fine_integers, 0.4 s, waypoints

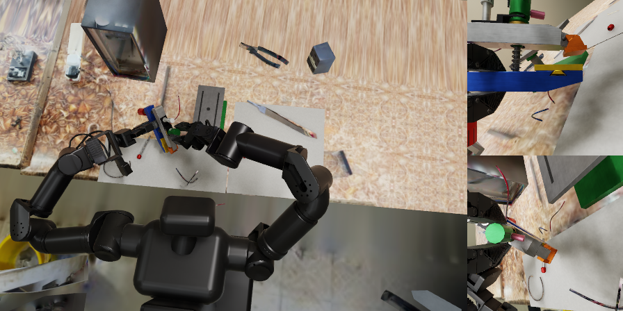R 397 116 199, 25 70 -67, -94 35 2, 30. L 447 215 134, 67 -63 -39, 21 67 -72, 26. Camera -20 -146 1445, 28 3 -96, 13 -99 0
39742,11583,19916,-13537,19647,6230,2968,44695,21527,13386,-1465,21306,-10357,2599

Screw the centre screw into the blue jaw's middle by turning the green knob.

39819,11757,20130,-10551,21959,7646,0,44695,21511,13431,-1452,21312,-10367,0
